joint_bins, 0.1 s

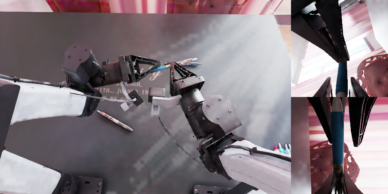R joints 32 80 13 66 9 -90, 323 -59 177, 92 39 -1, 1 0 100, 9. L joints -15 99 33 67 60 116, 323 -6 185, 26 -97 1, 44 11 -89, 21. Camera 59 -11 557, 41 6 -91, 7 -100 -3

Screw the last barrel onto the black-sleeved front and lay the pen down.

121 118 129 111 129 128 0 129 128 128 129 129 129 56
